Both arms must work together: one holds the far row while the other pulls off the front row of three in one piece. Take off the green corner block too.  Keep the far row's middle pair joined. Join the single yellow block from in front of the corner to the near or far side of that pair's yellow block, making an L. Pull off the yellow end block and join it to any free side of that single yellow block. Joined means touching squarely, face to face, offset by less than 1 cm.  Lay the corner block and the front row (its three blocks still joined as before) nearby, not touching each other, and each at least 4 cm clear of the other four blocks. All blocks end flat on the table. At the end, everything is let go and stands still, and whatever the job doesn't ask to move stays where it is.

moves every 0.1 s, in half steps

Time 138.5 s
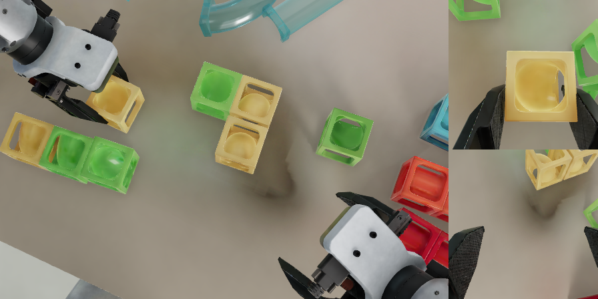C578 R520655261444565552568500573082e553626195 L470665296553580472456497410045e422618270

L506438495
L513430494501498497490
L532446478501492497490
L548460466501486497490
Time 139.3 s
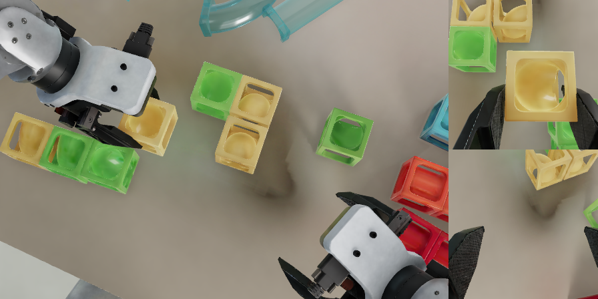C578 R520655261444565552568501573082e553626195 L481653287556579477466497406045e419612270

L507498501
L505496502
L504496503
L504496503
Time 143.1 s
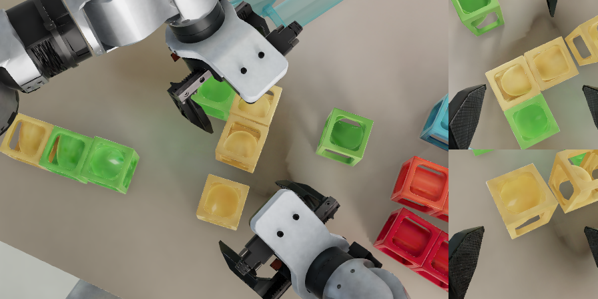C578 R505664266444564552569502572082e549635203 L504653294532587463426498433081e450612284

R490510503 L489500541505512506500
R499504498 L488496517
L501492506
L504490505
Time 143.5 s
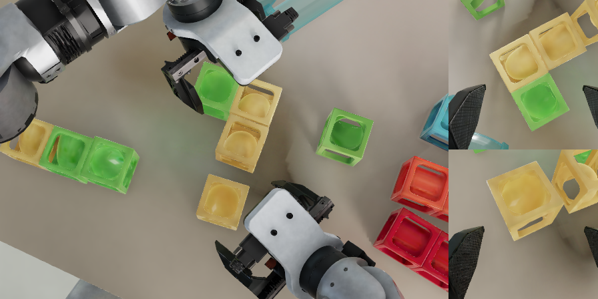C578 R504665266444565552569501572082e548636204 L502654297528588463424497435082e454612284

L504490505
L504492503
L501494502
hold
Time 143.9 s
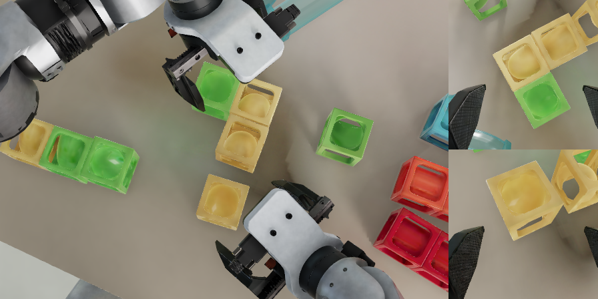C578 R504665266445565552569501572082e548636204 L502653298528589463424497435082e454611284

hold
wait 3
R495510509 L500520496
R490520516 L501540493
R496518524 L500554491
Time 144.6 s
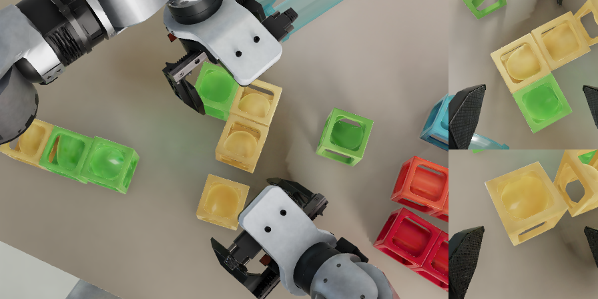C578 R503667267444565552569501573082e547637205 L503657297529588463424497434082e454613284

R503510525 L499554494
R509504522 L497552499
R508500521 L497550499
R509500522 L496536497e502504499
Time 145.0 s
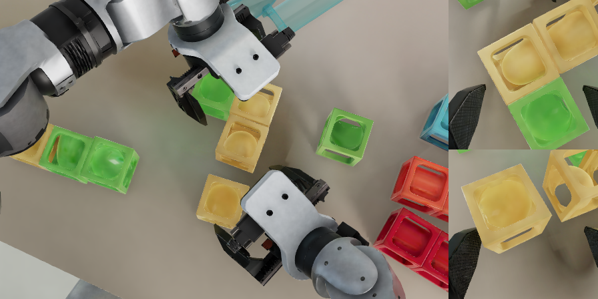C578 R504668271445565552569501572082e547637208 L503664297529588463424498435082e455616283

R507500523 L495520494e495494503
R510500524 L495508489
R510500524 L498504486
R510498524 L498502481
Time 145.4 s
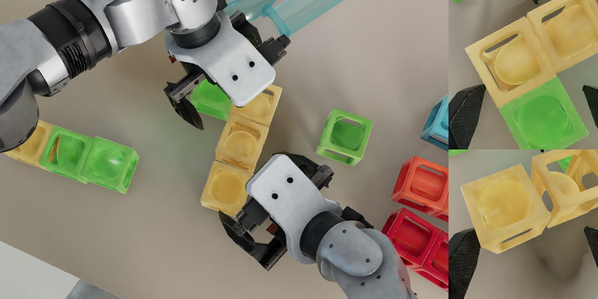C578 R505668275445565552569501572082e547637211 L502666296529589464424498435082e453615283

R510498524 L494504478
R510498524 L492506475
R510498526 L493506472
R515496531 L493506468
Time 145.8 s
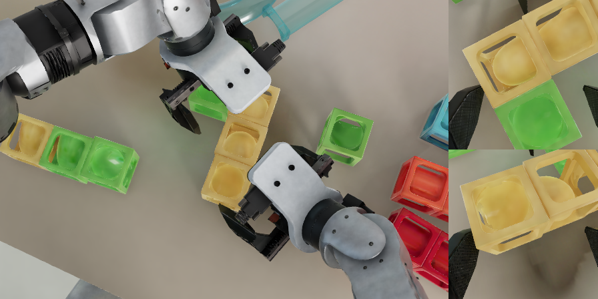C578 R505668276442566549567504574083e547637214 L501665295531589467426500432083e450614283

R519494535504504498500 L492506461494506501500
R520494532506508495500 L495508462492508502500
R521492530508510494500 L496510464490510503500
R523492529510510493500 L497510466490510503500
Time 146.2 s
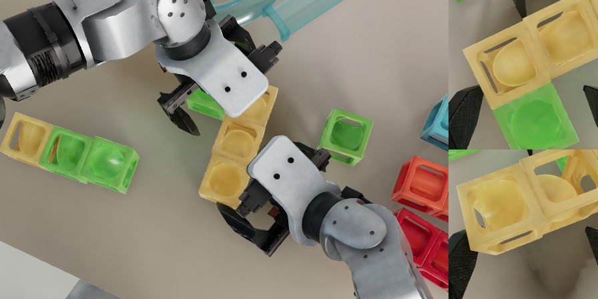C578 R504669277440566546566507575084e547637216 L500665295532590470428502431083e447614283

R523490529510510493500 L497510466490510503500e500500500
R523490529510510493500 L497510466490510503500
R524490526510510493500 L494512465488510503500
R525490528510510493500 L495510467488512503500
